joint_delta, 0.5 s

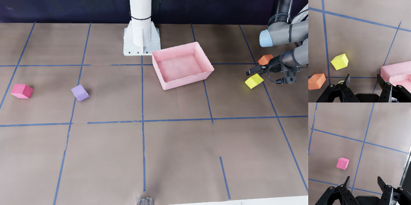R joints 88 -97 101 -94 131 -12, 437 -811 215, -4 -6 -100, 23 -97 4, 88. L joints -68 -88 -103 -84 -147 -24, 405 603 161, -29 -16 -94, 14 -98 12, 88. Camera 857 1 807, -41 7 -91, 6 100 5

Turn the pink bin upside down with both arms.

L679448476489415264500
